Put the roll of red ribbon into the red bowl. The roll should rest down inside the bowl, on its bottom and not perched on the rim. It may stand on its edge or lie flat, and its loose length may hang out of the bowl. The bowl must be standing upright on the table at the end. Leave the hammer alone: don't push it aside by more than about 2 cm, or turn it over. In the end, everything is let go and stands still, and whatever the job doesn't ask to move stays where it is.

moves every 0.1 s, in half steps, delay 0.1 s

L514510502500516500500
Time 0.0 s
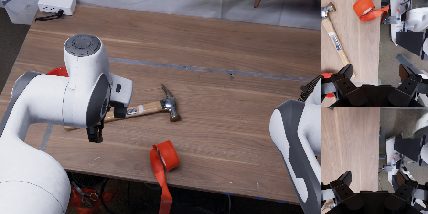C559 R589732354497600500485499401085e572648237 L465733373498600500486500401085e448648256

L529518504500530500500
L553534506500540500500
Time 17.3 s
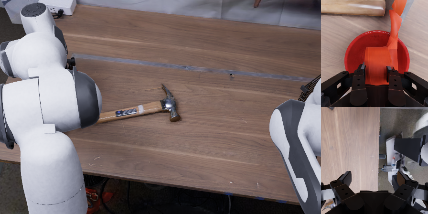C559 R589732354497600500485499401085e572648237 L418784445500600499403500476031e447661347

L496538515
L496534515
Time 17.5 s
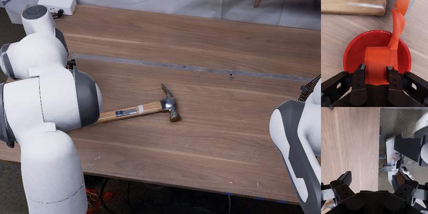C559 R589732354497600500485499401085e572648237 L418786445500600499403500476031e447662348

L496534515
L496534515
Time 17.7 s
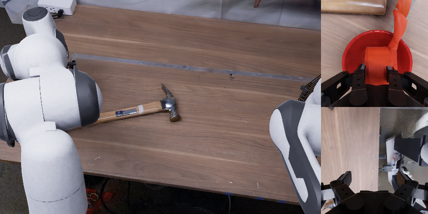C559 R589732354497600500485499401085e572648237 L418787445500600499403500476031e447663348

L496534515
L496528515
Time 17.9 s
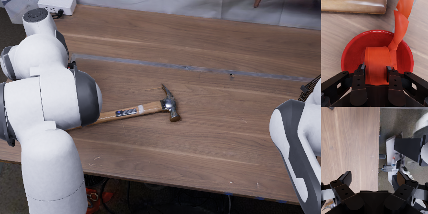C559 R589732354497600500485499401085e572648237 L418788445500600499403500476031e447663349

L496522515
L496518515
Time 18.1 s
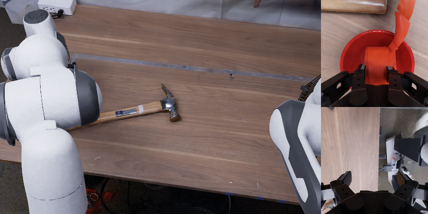C559 R589732354497600500485499401085e572648237 L418790445500600499403500476031e447664349

L496516515
L496514515
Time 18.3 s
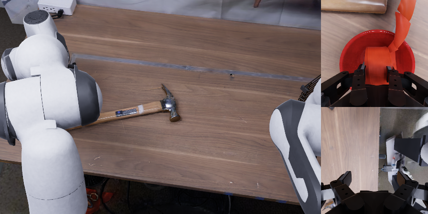C559 R589732354497600500485499401085e572648237 L418790445500600500403500476031e447664350

L498510514
L498506512
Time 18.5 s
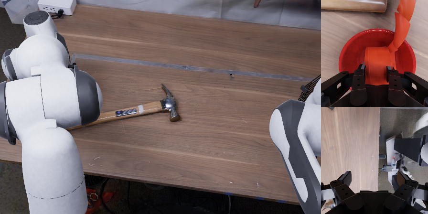C559 R589732354497600500485499401085e572648237 L417791446500600500403500476031e447665350

L499504508
L500504502
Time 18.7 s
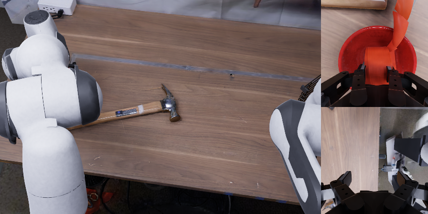C559 R589732354497600500485499401085e572648237 L417791447500600500403500476031e447665351

hold
L501502496
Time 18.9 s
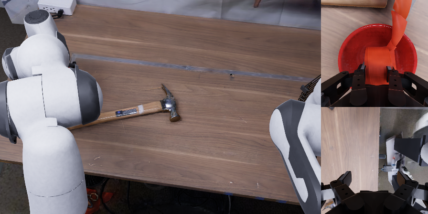C559 R589732354497600500485499401085e572648237 L417791447500600500403500476031e447666351

L501502496
L501502496
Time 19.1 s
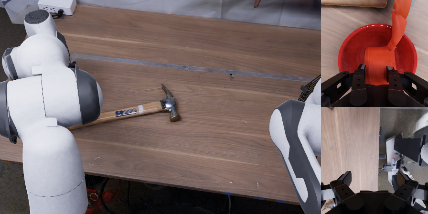C559 R589732354497600500485499401085e572648237 L417791447500600500403500476031e447666351

L501502496
L501502496
L501502496
L501502496
L501502496
L501502496
L501502496
L501502496
L501502496
L501502496
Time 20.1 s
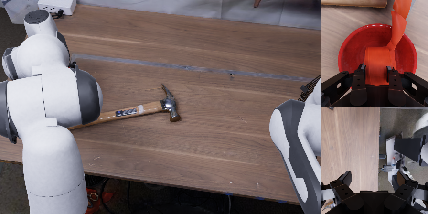C559 R589732354497600500485499401085e572648237 L417791447500600500403500476031e447666351

L501502496
L501502496
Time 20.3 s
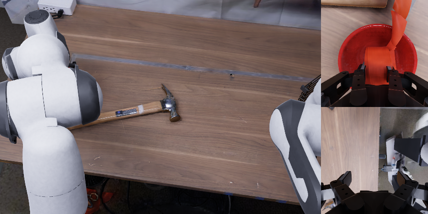C559 R589732354497600500485499401085e572648237 L417791447500600500403500476031e447666351

L501502496
L501502496
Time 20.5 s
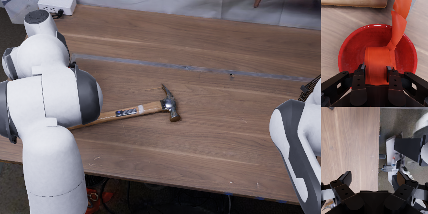C559 R589732354497600500485499401085e572648237 L417791447500600500403500476031e447666351

L501502496
L501502496500500500540
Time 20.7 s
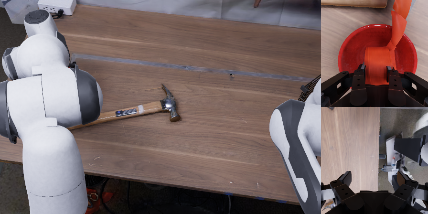C559 R589732354497600500485499401085e572648237 L417791447500600500403500476031e447666351

L501502496500500500540
L501502496500500500540
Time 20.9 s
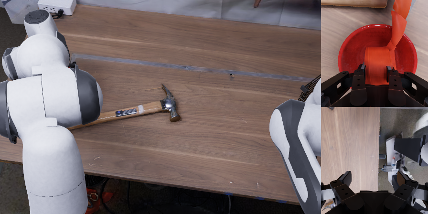C559 R589732354497600500485499401085e572648237 L417791447500600500403500476036e447666351

L500500500500500500531
L499492504502500502519
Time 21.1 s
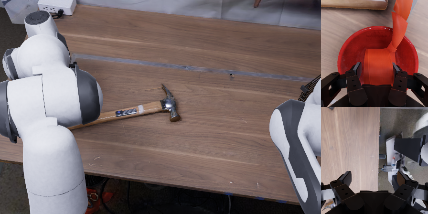C559 R589732354497600500485499401085e572648237 L418793446500600499403500476059e447666352

L497486507504500501507
L497484507
